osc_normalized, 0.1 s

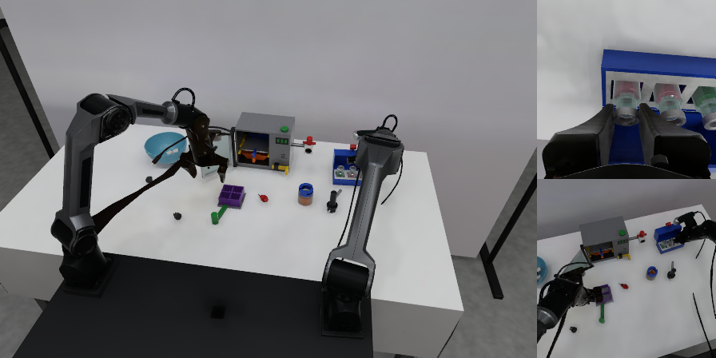R 569 -366 57, 48 9 -87, -19 98 0, 22. L 369 113 121, 16 -2 -99, 5 100 -1, 86. Camera -498 -229 888, 75 13 -65, 18 -98 0

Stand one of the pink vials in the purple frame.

[0.000, 0.001, 0.013, 0.000, 0.000, 0.000, 0.69, -0.028, 0.080, 0.037, -0.008, -0.024, 0.000, -0.74]
